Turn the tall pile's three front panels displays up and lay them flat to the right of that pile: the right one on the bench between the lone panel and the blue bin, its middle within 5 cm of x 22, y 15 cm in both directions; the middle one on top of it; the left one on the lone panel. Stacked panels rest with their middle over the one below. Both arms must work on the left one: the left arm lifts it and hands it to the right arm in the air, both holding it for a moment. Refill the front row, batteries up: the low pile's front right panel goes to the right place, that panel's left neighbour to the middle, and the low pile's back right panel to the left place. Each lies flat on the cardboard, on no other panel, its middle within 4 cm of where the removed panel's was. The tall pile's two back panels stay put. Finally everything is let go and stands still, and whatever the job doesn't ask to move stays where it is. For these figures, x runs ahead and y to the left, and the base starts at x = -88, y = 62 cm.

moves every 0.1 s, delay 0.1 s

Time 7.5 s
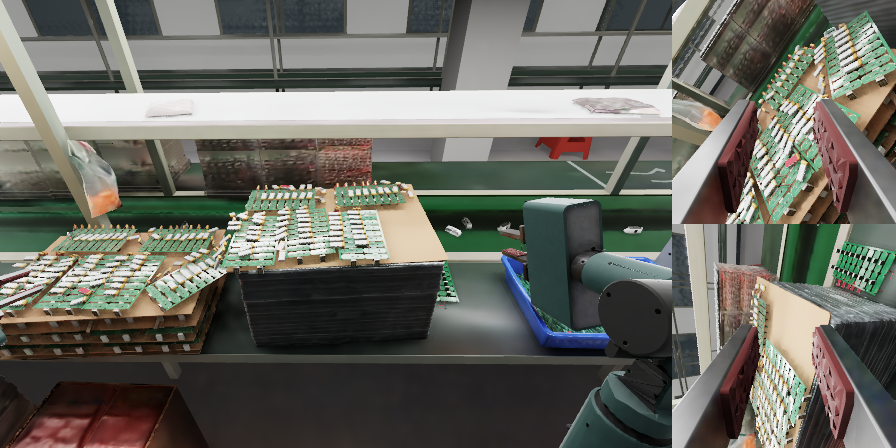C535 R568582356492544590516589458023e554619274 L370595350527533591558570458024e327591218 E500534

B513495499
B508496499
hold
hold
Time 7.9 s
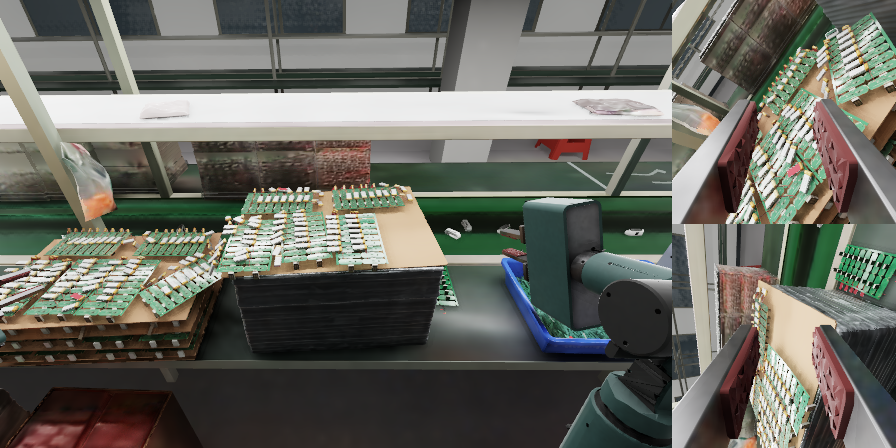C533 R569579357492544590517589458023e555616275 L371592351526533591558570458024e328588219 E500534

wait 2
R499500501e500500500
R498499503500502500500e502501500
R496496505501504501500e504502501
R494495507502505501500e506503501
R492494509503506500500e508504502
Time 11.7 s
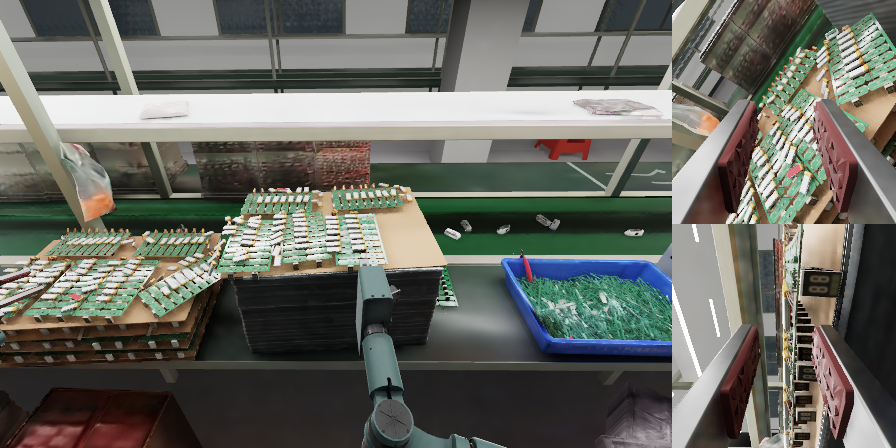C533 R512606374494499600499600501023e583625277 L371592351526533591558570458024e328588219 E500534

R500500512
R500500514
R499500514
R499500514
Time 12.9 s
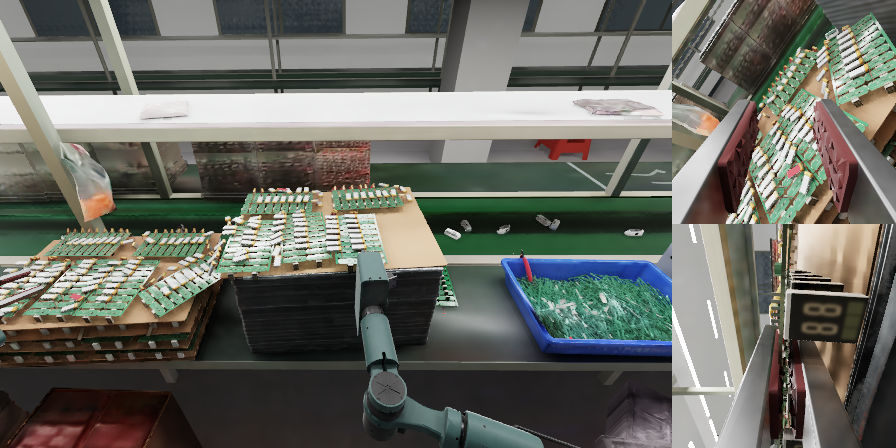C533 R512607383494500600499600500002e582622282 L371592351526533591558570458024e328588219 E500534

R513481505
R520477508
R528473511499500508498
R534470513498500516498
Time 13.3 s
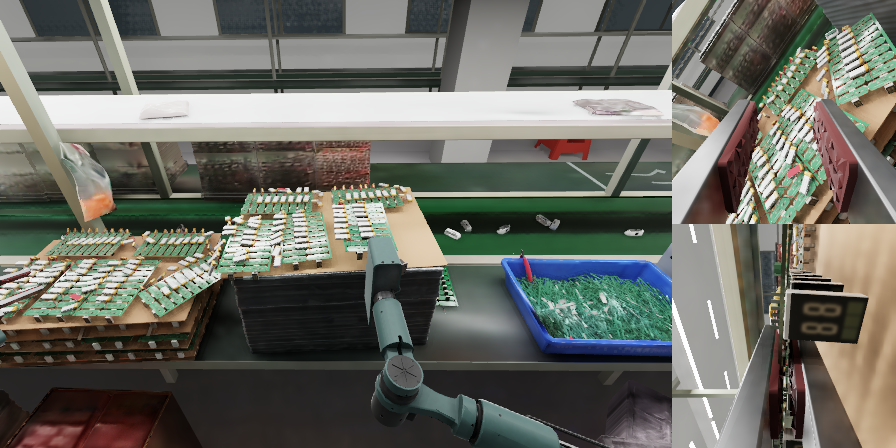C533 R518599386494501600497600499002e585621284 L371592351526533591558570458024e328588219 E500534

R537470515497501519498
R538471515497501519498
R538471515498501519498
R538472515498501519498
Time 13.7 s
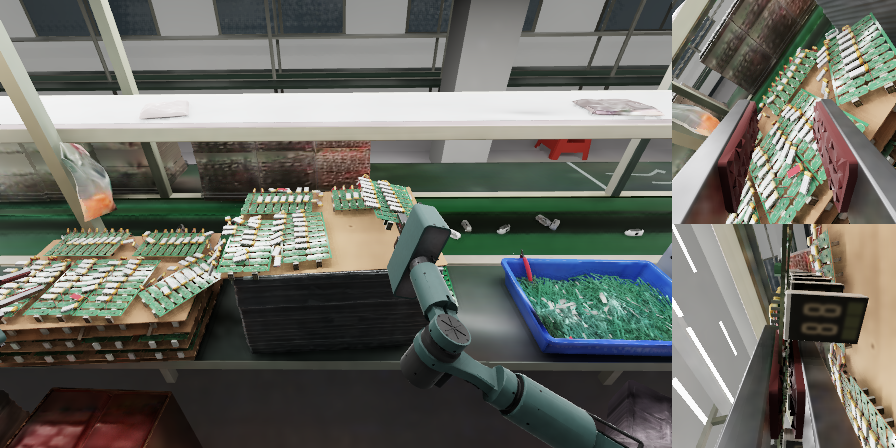C533 R534587392495503600471596495002e592620286 L371592351526533591558570458024e328588219 E500534

R533476512497501519498
R528480510497502519498
R515489506499501511498
R504497502
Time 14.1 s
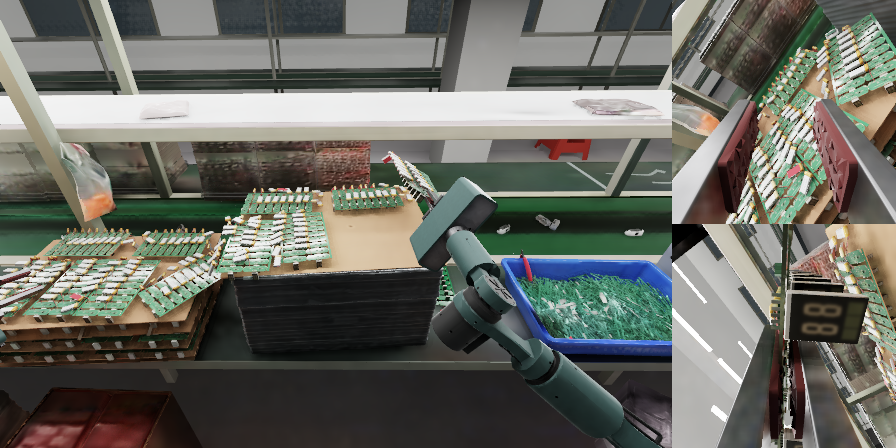C533 R547578397496506600447585493002e595619288 L371592351526533591558570458024e328588219 E500534

hold
hold
hold
hold
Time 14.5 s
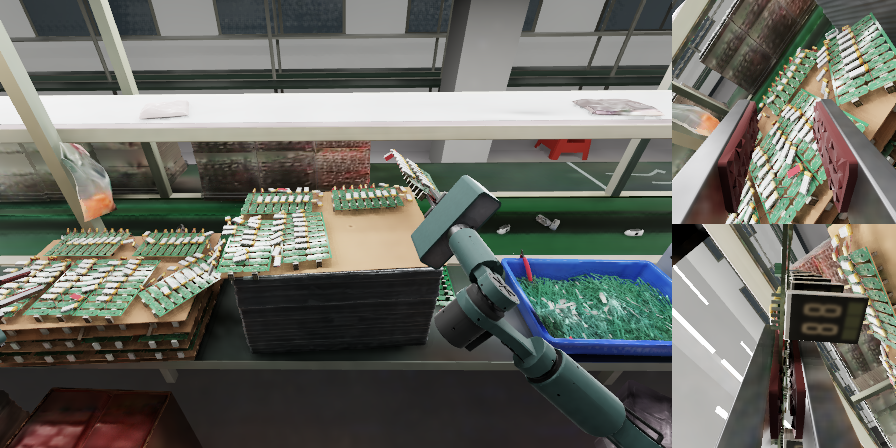C533 R547578397496506600446584493002e595619288 L371592351526533591558570458024e328588219 E500534

hold
R502500502499500501498e499500501
R508501507499501506498e498500500
R517502513498503514498e497502499
R525506519497503521498e496502498
R531510523497504527498e495504497
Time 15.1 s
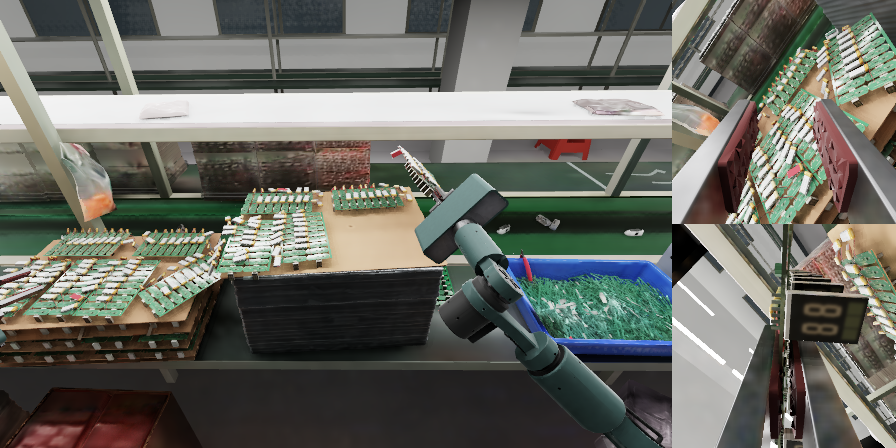C533 R552578401497507600434575493002e594619288 L371592351526533591558570458024e328588219 E500534

R538515526496505532498e494504496
R542521527495506536498e492504496
R546529527495507540498e491505495
R547538525495507543498e490506494
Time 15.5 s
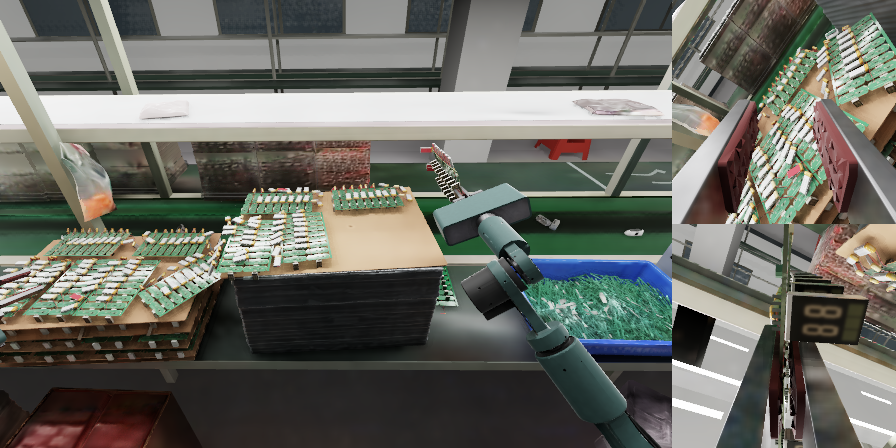C533 R569585412500512599406533496002e591621286 L371592351526533591558570458024e328588219 E500534

R545546521495508546498e488506493
R543553517495509547498e487506493
R538559513496510547498e487506493
R533564507496511547498e487506492
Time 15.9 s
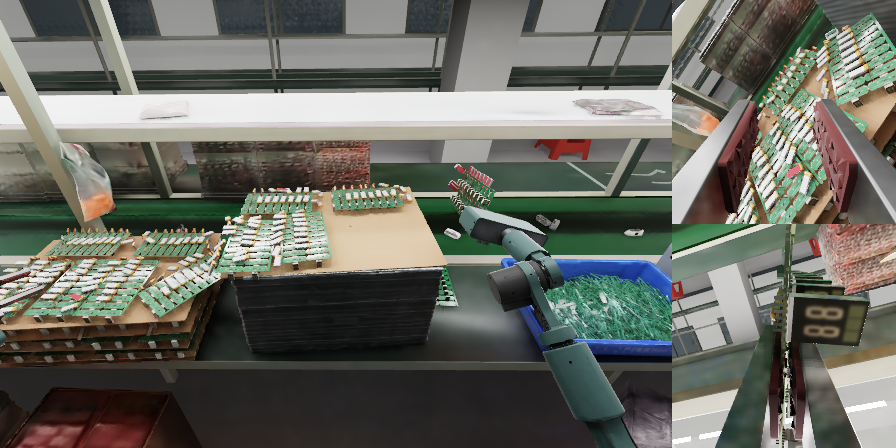C533 R588605421502519598407465509002e586623283 L371592351526533591558570458024e328588219 E500534

R526566502496511546498e486505492
R519566498496511544498e486504493
R512563494497511540498e486504493
R507558492497511536498e487503493
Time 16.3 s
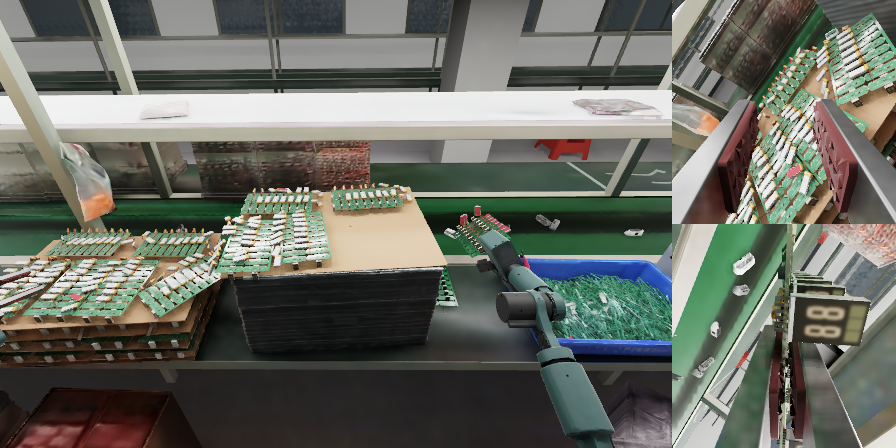C533 R598633421503526596452416524002e581626280 L371592351526533591558570458024e328588219 E500534

R503551491498510531498e489502494
R500541492498508525498e491502495
R499530493498506518498e494501497
R499517495499503510498e496501498
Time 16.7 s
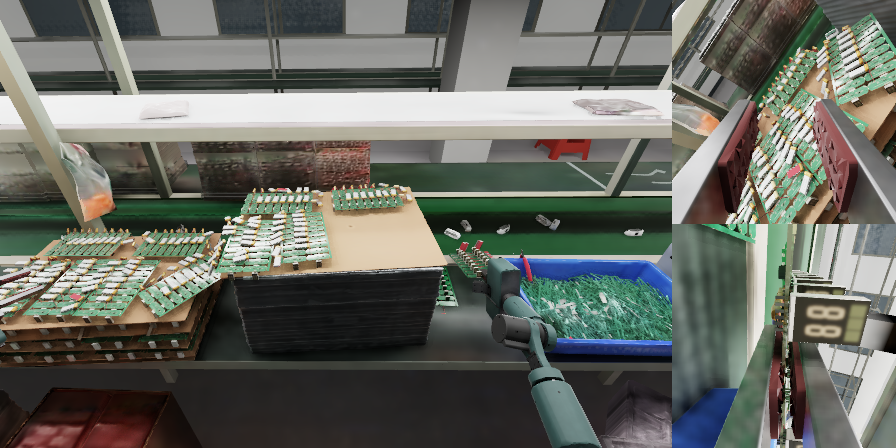C533 R600653417504531595495405531002e576627278 L371592351526533591558570458024e328588219 E500534

R499506498500501503498e498500499
hold
hold
hold
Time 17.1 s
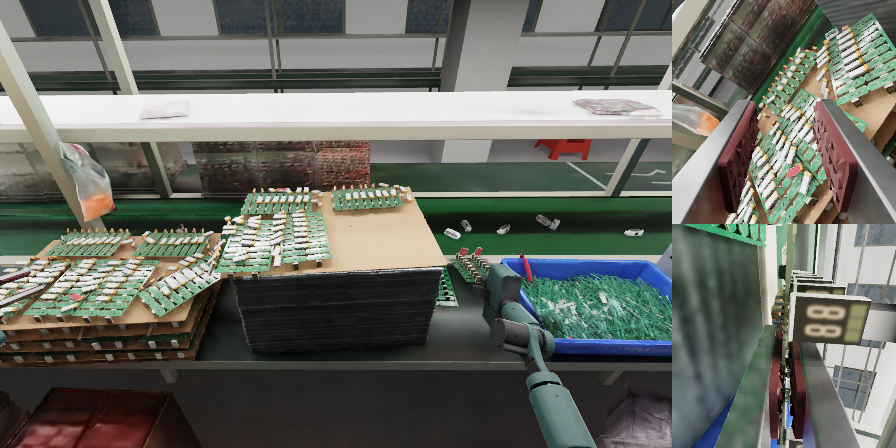C533 R599656416504531595501405531002e576627277 L371592351526533591558570458024e328588219 E500534

hold
R503506500
R506511500
R507512500
R507512500
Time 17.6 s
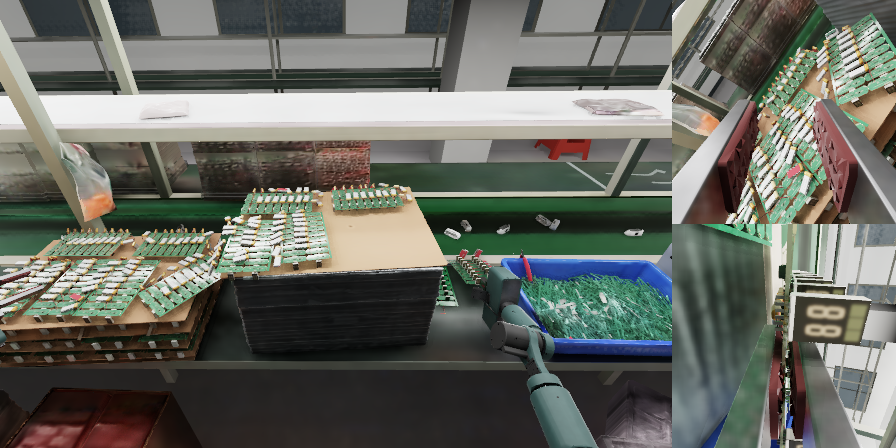C533 R600658417503531595501405531002e577627278 L371592351526533591558570458024e328588219 E500534

R506509500
R503507500
R501507500
R500504500500500501540
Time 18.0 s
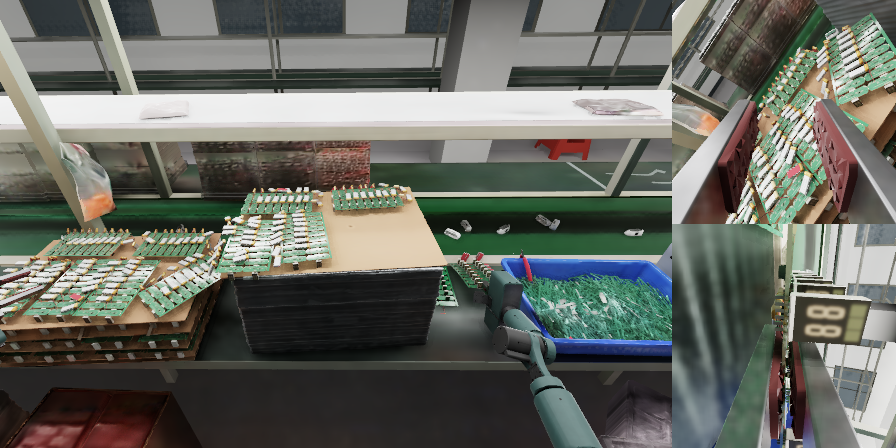C533 R602662417503531595501405531002e580628278 L371592351526533591558570458024e328588219 E500534

R500502500500500501540
R500501500500500500540
R500500500500500500540
R500500500500500500536
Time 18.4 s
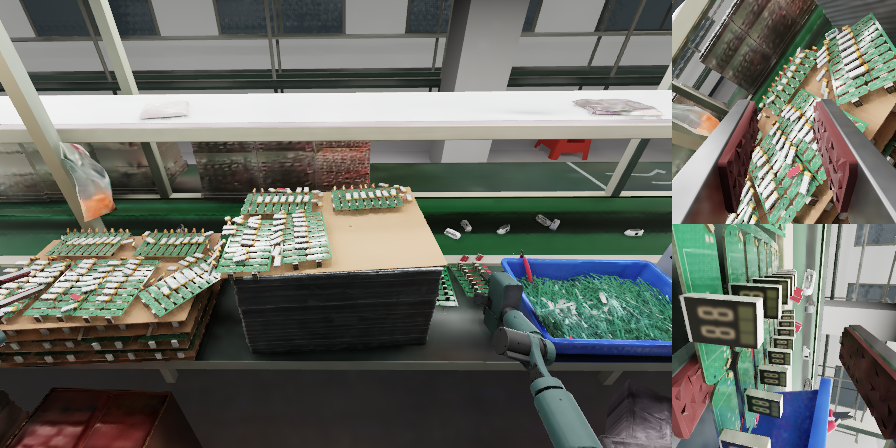C533 R602662417503531595502405531057e580628278 L371592351526533591558570458024e328588219 E500534

R500501500500500500520
R500501500500500500505
hold
hold
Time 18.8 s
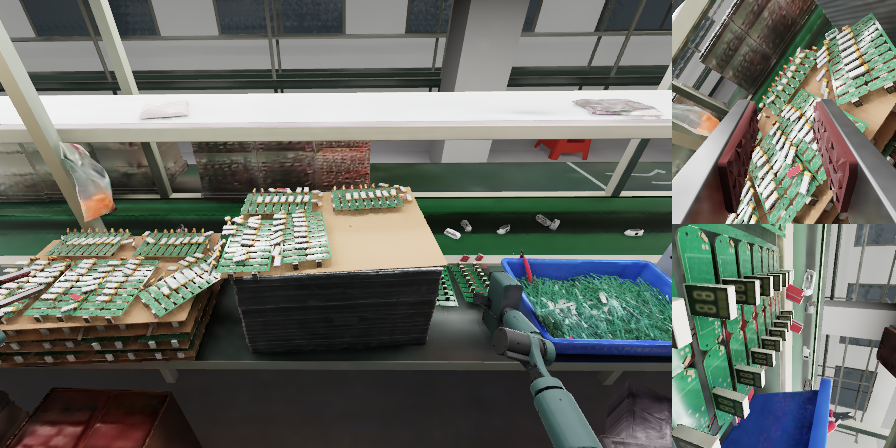C533 R602662417503531595502405531085e580628277 L371592351526533591558570458024e328588219 E500534

hold
R500500494
R500501488
R500502486
R499502486
R499501486
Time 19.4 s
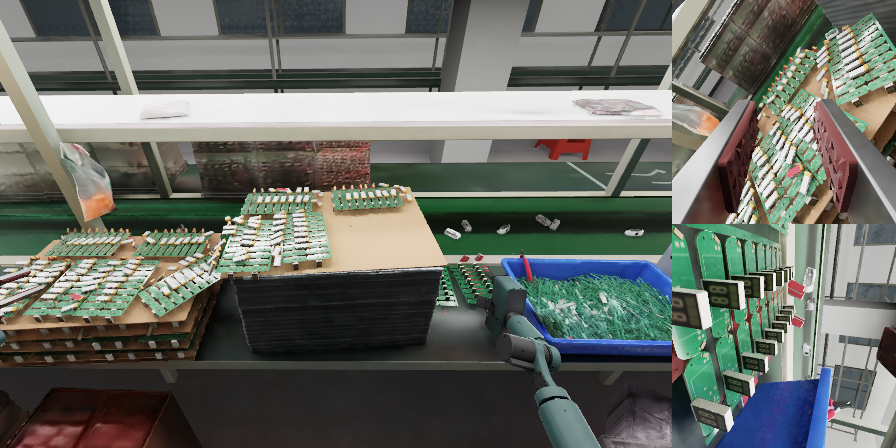C533 R603662412504531595502405530085e580630273 L371592351526533591558570458024e328588219 E500534

R499502485
R500502487
R498495490
R496486492
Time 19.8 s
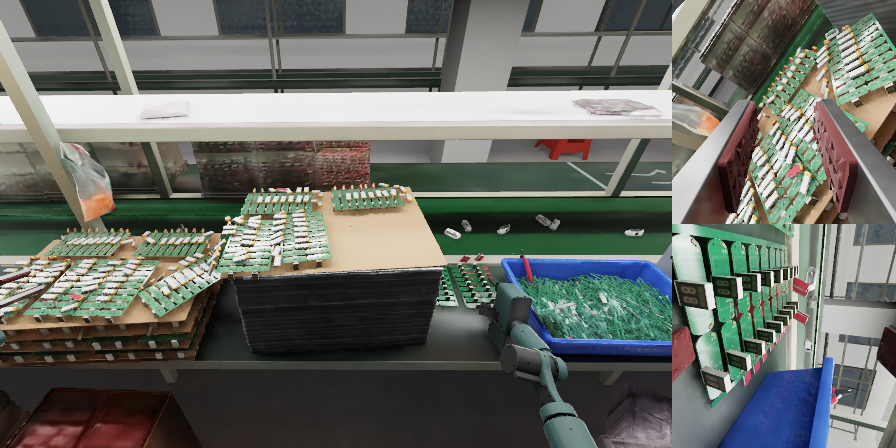C533 R602662407504530595502405530085e578632268 L371592351526533591558570458024e328588219 E500534

R492477489
R489470486
R484463482501497492460
R480457478501494485460
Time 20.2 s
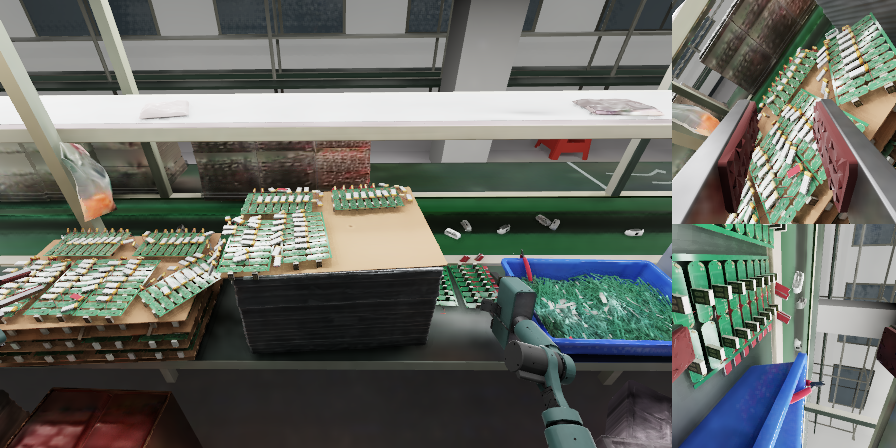C533 R599651402504530595499405530078e573633263 L371592351526533591558570458024e328588219 E500534

R479455477501493483460
R479454477501493482470
R478454476502494482482
R479455476502494482493
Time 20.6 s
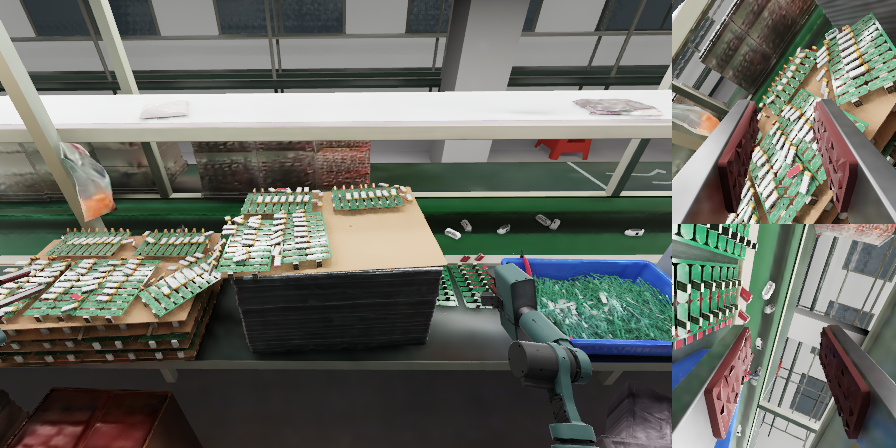C533 R590632392502528596472408527028e569634256 L371592351526533591558570458024e328588219 E500534

R479456477502494482500
R479455477502494483500
R478455477502494483500
R478455477502494482500
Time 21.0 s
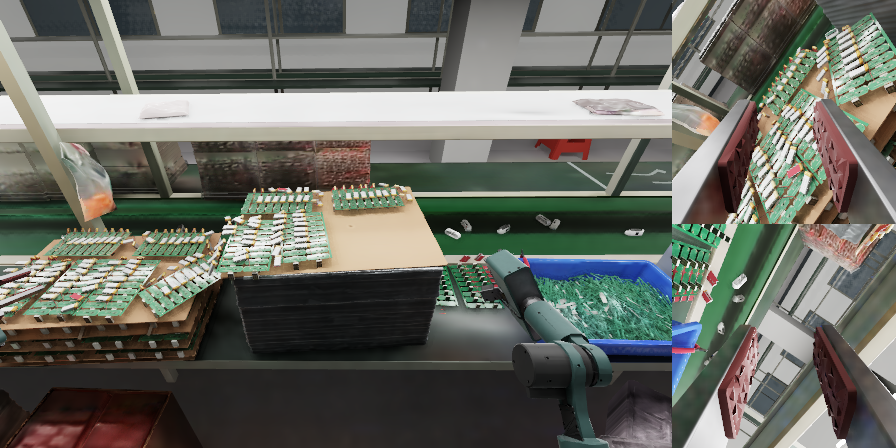C533 R581612382500525597446418521024e567634252 L371592351526533591558570458024e328588219 E500534

R481461480502495482500
R484467483502495482500
R492483491501497490500
R499495498
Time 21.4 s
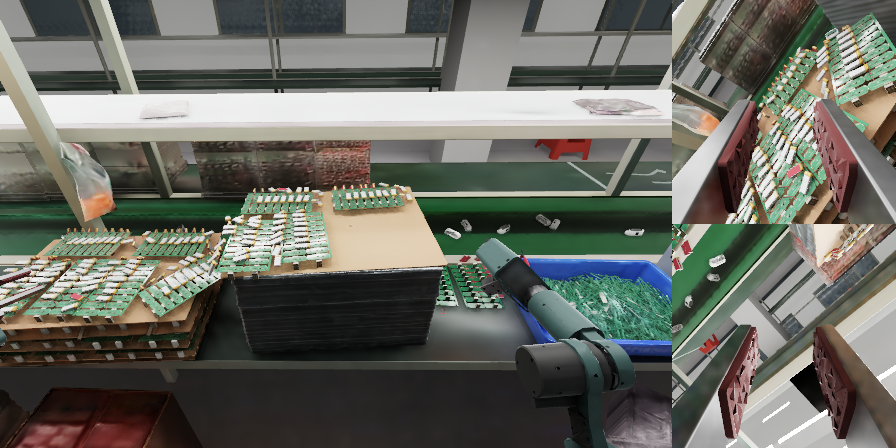C533 R573597375498522597426434514024e567633252 L371592351526533591558570458024e328588219 E500534

hold
hold
hold
R494500501500499498500e500500501
R476498505500495491500e500498505
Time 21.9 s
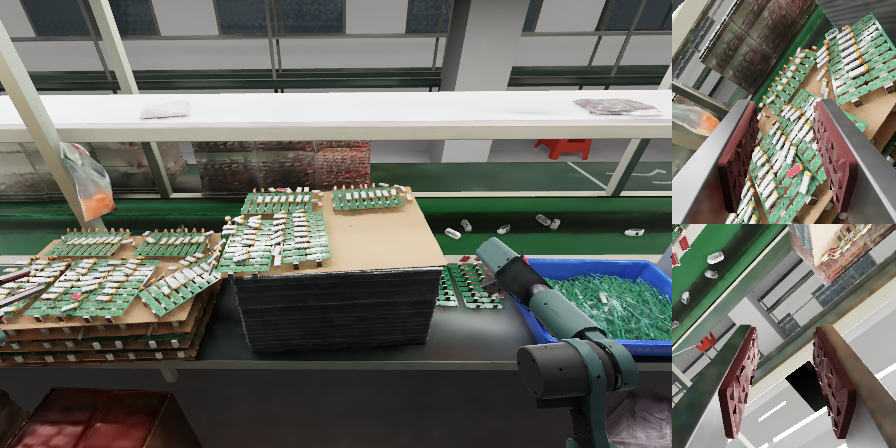C533 R573597374498522597425435514024e567633253 L371592351526533591558570458024e328588219 E500534

R453496509500490481500e500496511
R433495510501487472500e500494516
R419496508503485463500e500492519
R410499504505483456500e499491522
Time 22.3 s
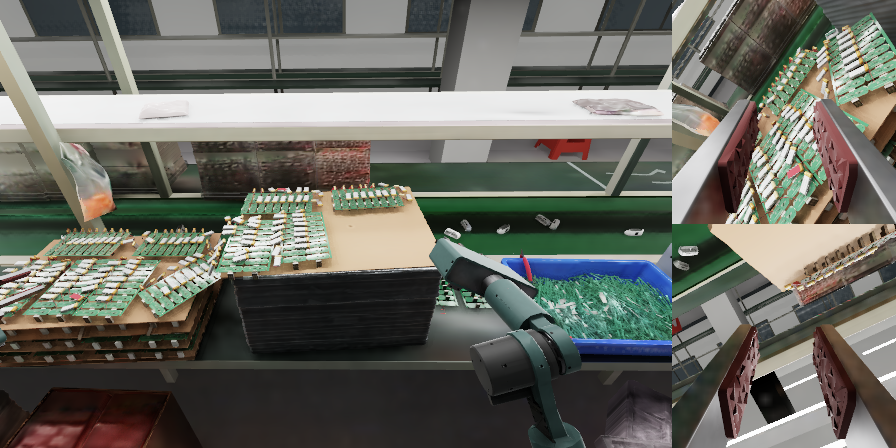C533 R550595378491523597407463500024e567631258 L371592351526533591558570458024e328588219 E500534

R409503498507483451500e498489523
R412507493510484447500e498487523
R420511490513486445500e497486523
R431514489515489445500e496486522
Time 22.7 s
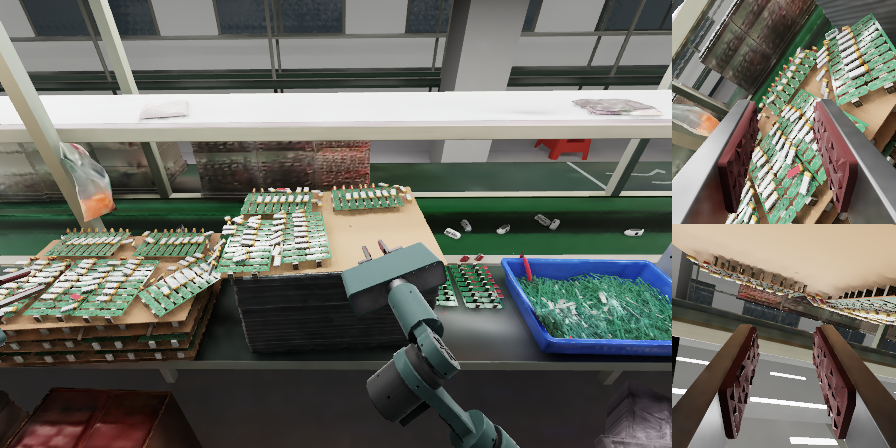C533 R512597376484521596410537477024e567626267 L371592351526533591558570458024e328588219 E500534

R443516490517491446500e496486520
R456515492518493450500e496487517
R467514494517496456500e496488514
R477511496515498464500e496490512
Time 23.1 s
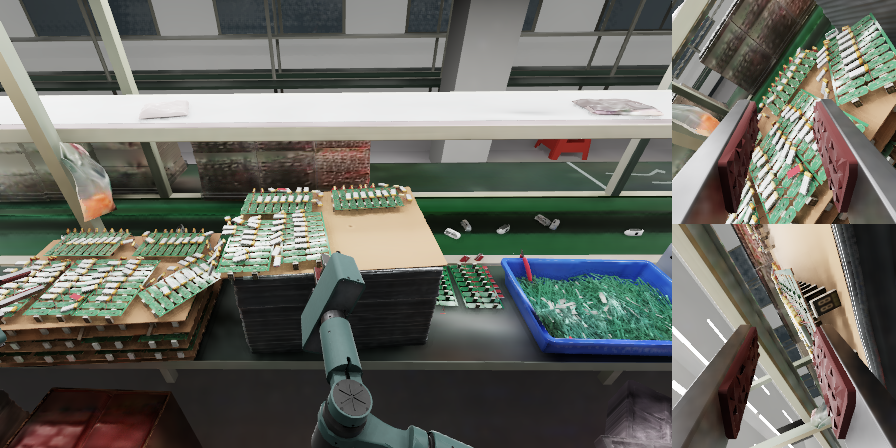C533 R490603372484509598466593486024e565621274 L371592351526533591558570458024e328588219 E500534

R485507498512499473500e498493508
R492503499507499484500e499496505
R497501500502500494500e500499502
hold
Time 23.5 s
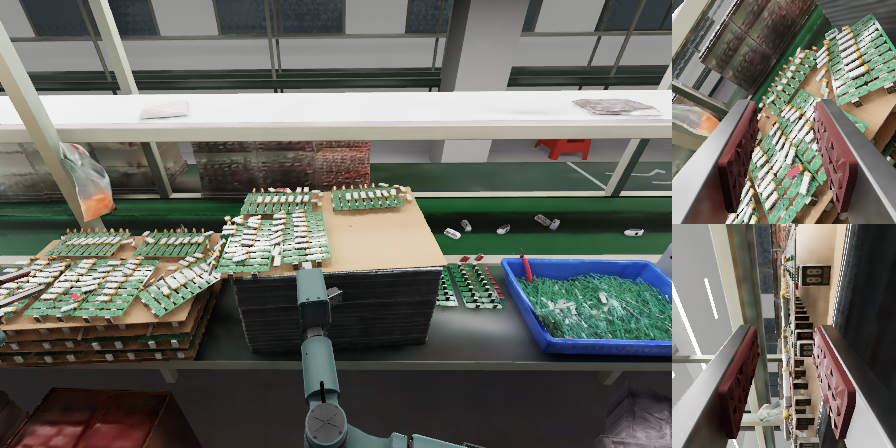C533 R484606371484500599499600500024e564618278 L371592351526533591558570458024e328588219 E500534

hold
hold
hold
R500500506
R499500512
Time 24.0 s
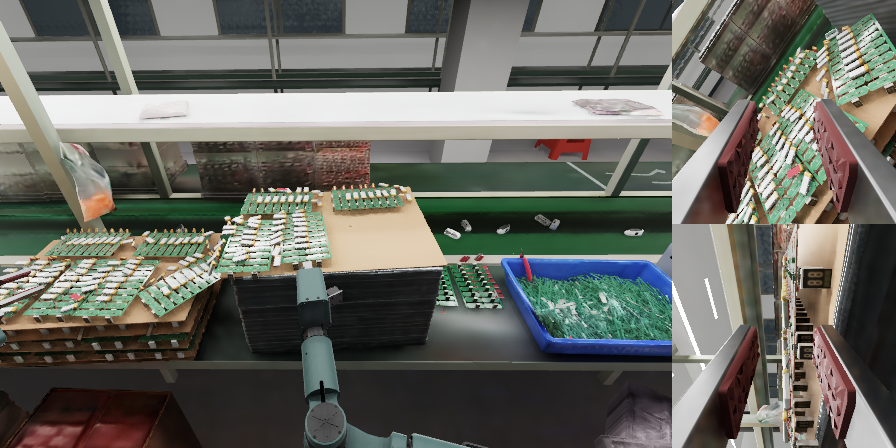C533 R484606372485500599500600500024e564618278 L371592351526533591558570458024e328588219 E500534

R499500514501500500500
R499500514
R500501510
R499500510
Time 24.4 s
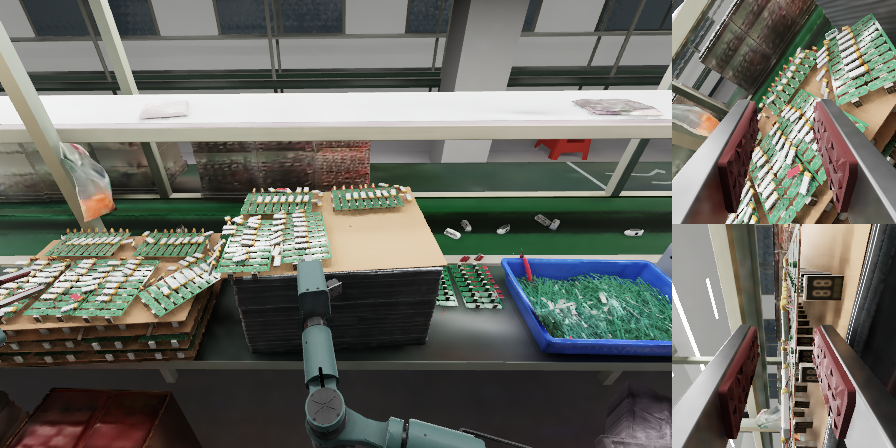C533 R484606377485499599500600501024e563615280 L371592351526533591558570458024e328588219 E500534

R498500513
R497500514
R498500514
R498500514
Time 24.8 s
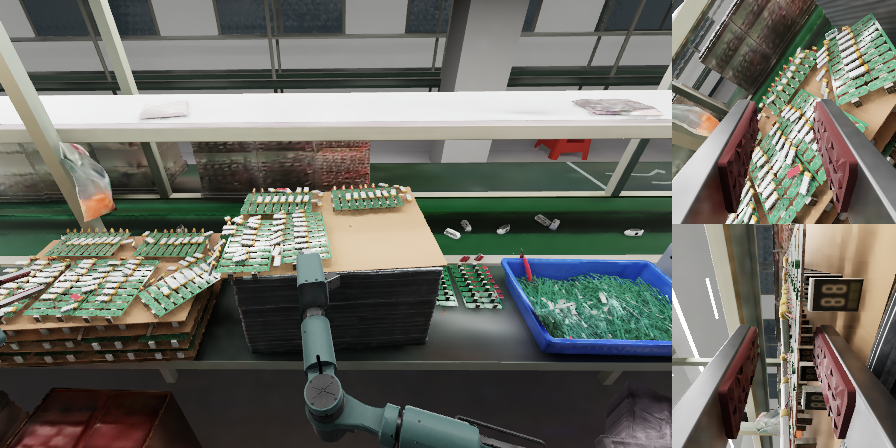C533 R483606383485499599500600501024e562613282 L371592351526533591558570458024e328588219 E500534

R498500514
R498500508
R500501502500500500476
R500502500500499501476
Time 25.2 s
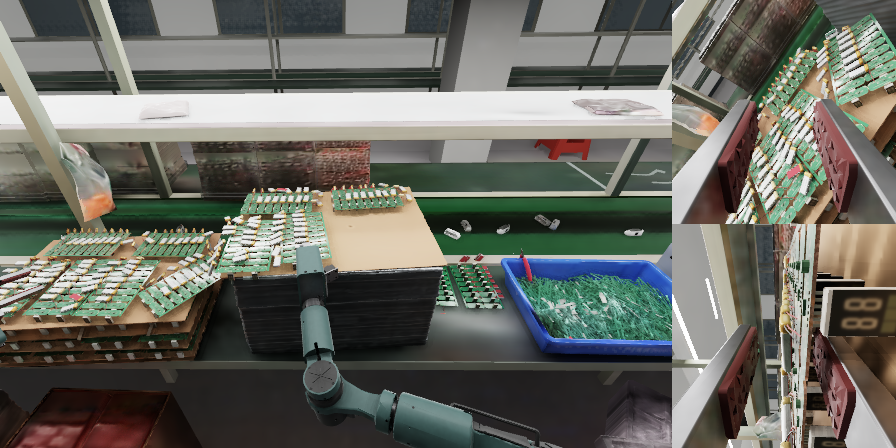C533 R483606387485499599500600501017e560610284 L371592351526533591558570458024e328588219 E500534

R500503500500499501489
R500503500
R503496500
R507488499
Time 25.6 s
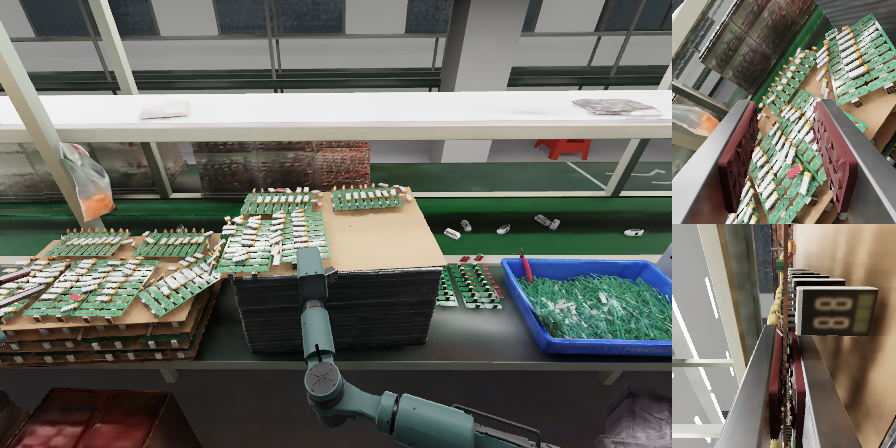C533 R482607387484500599499600500002e561611284 L371592351526533591558570458024e328588219 E500534

R515482498
R522479498e517511499
R532474497498501508498e520514497
R538471496496502516498
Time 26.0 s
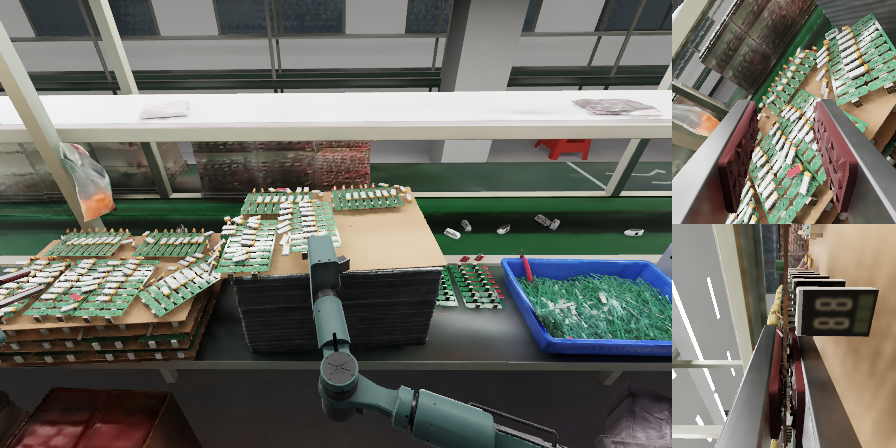C533 R490598386484499599497600500002e567614285 L371592351526533591558570458024e328588219 E500534

R540471496495502519498
R540471495496501519498
R541472495496501519498
R541472496496502518498
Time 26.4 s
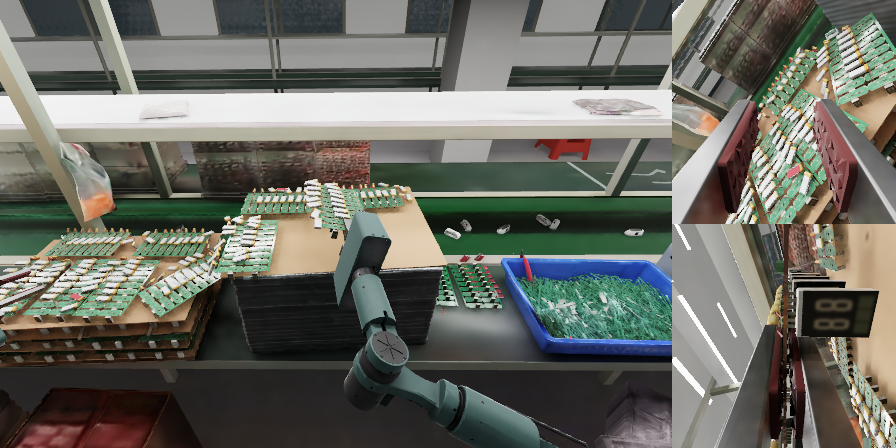C533 R506586384486501599470595494002e574619283 L371592351526533591558570458024e328588219 E500534

R541472496496502518498
R541472495496502519498
R541473495496502519498
R541473495496502519498
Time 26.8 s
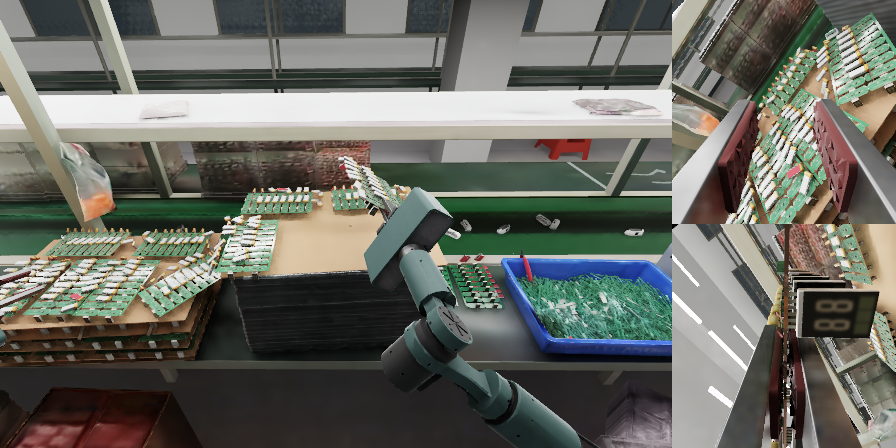C533 R524574382488504599445583490002e578621282 L371592351526533591558570458024e328588219 E500534

R542472495496502519498
R541472495497502518498
R535476496497503518498
R530480497497503519498
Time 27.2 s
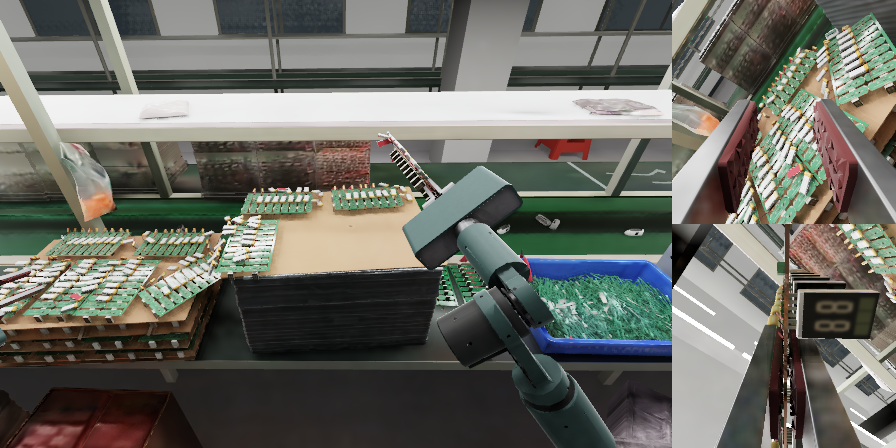C533 R542563380490506599425565489002e579621283 L371592351526533591558570458024e328588219 E500534

R515489498498501511498
R504498499
hold
hold
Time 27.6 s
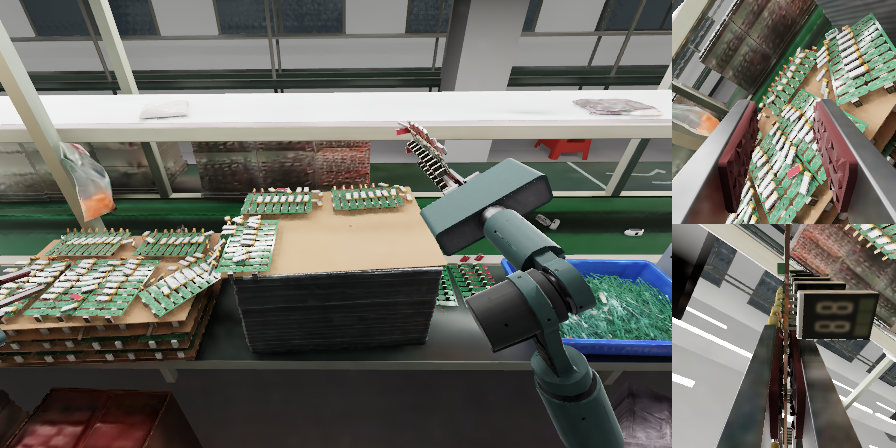C533 R547559379491508599416554488002e577620284 L371592351526533591558570458024e328588219 E500534

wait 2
R502501503500500502498e500500500
R507505511499501506498e500501499
R514512522497502512498e500502499
R521520531495503519498e500503498
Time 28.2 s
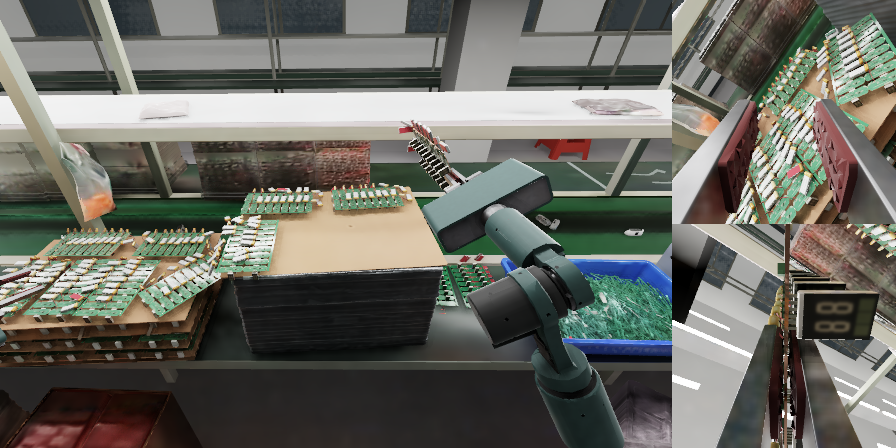C533 R550560382491508599413548489002e577620284 L371592351526533591558570458024e328588219 E500534

R527528537494503525498e500504496
R533536542494504529498e500506495
R538545544493505534498e500506494
R542555542493506538498e499506494
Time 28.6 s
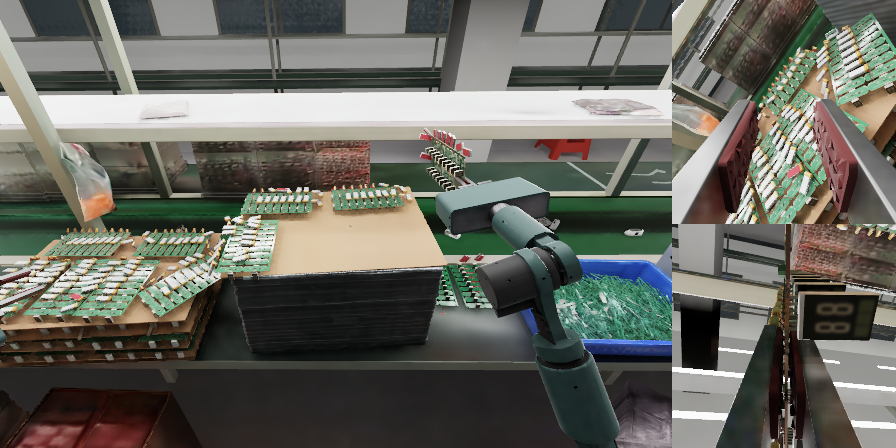C533 R562573398493512599401510491002e577622283 L371592351526533591558570458024e328588219 E500534

R544563538493508541498e498507493
R543571533493509543498e498507493
R541576526494510544498e497507493
R538579518495511544498e496506492
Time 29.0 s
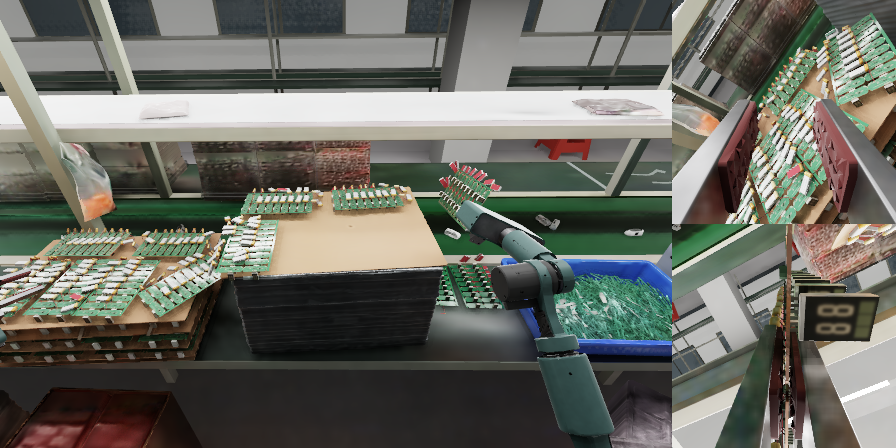C533 R580600414495518598414449505002e576624280 L371592351526533591558570458024e328588219 E500534

R534579511495511543498e496506493
R529575504496512541498e496505494
R523569498497512538498e495504493
R517561494498511532498e495504494
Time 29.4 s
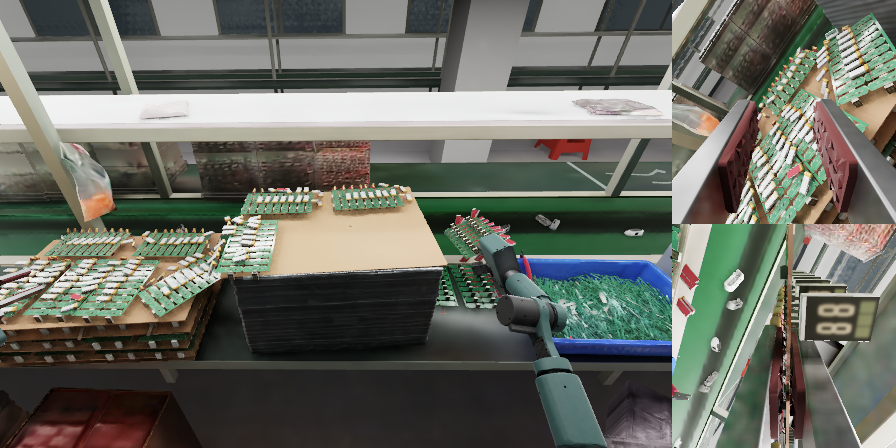C533 R594633418499522598463409520002e575626277 L371592351526533591558570458024e328588219 E500534

R513551493498510526498e496503495
R508537494499507519498e497502497
R504521496500504511498e498501498
R501508498500502504498e499501499
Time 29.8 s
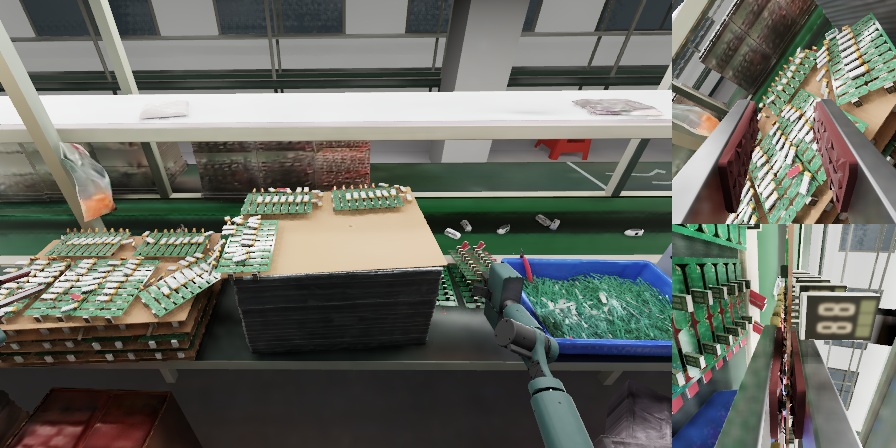C533 R599652415503524597498403524002e573627275 L371592351526533591558570458024e328588219 E500534

hold
hold
hold
hold
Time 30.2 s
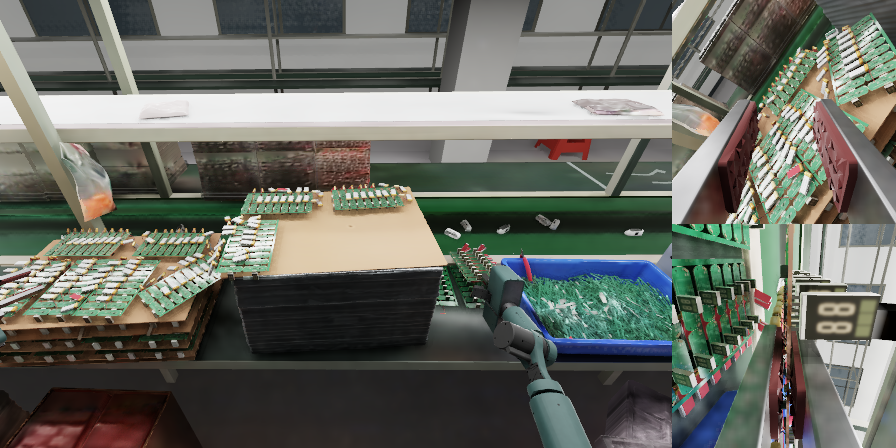C533 R599653415504524597501403524002e574628275 L371592351526533591558570458024e328588219 E500534

R502506501
R504511503500499501498
R506514503500498501498
R507513503
R505509502
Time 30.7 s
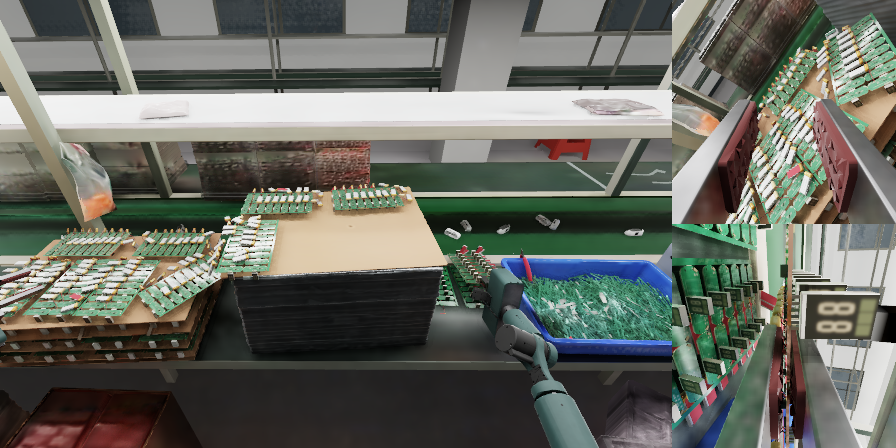C533 R600656416502524597501403524002e578629275 L371592351526533591558570458024e328588219 E500534

R502507500
R500507500
R500505500499499500540
R500501500499499500540
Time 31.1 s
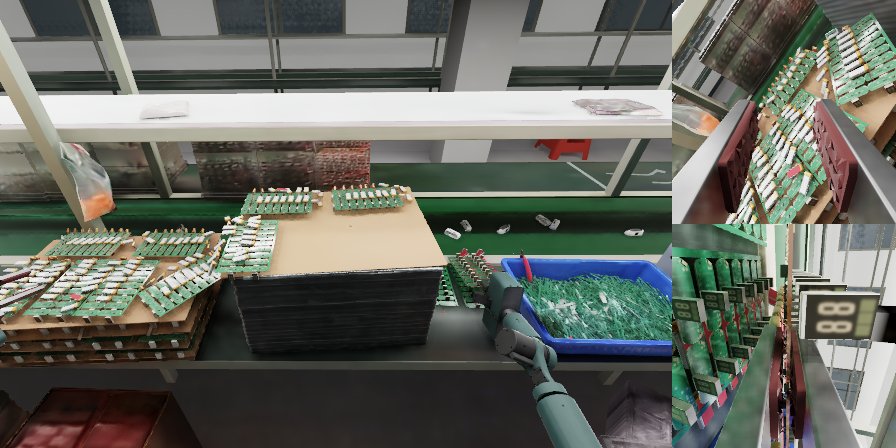C533 R600660416501524597501403524008e580629276 L371592351526533591558570458024e328588219 E500534

R501500500500500500540
R500501500500500500540
R500501500500500500536
R500501500500500500520
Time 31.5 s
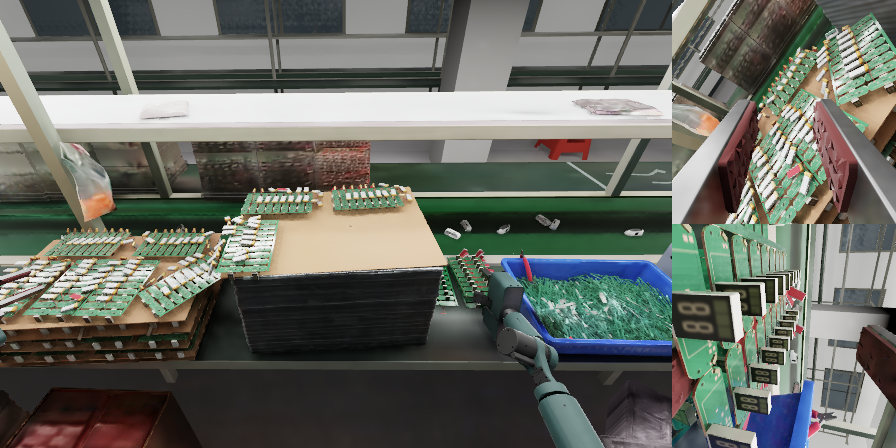C533 R601659416501524597501403524072e581629276 L371592351526533591558570458024e328588219 E500534

R500501499500500500506
hold
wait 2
R500502494
R500502488
